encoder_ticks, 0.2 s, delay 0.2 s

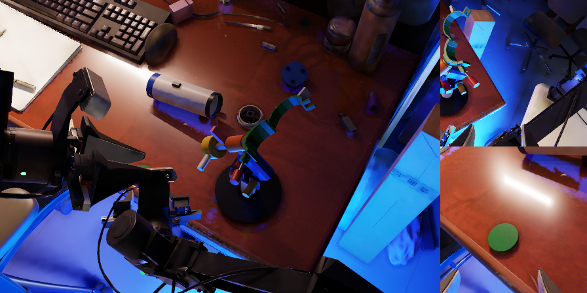R joints 65 128 89 0 41 41, 345 160 67, 83 25 -49, 17 -96 -21, 59. L joints -10 81 107 -80 56 23, 250 114 379, 16 -87 -47, -83 -38 42, 35. Camera 2 -4 879, 48 4 -88, 2 -100 -3
2786,3501,3062,2043,2514,2513,59,1939,2971,3263,1136,2687,2312,35

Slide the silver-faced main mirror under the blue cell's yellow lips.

2762,3577,3234,1854,2462,2442,60,1944,2965,3250,1154,2661,2306,35
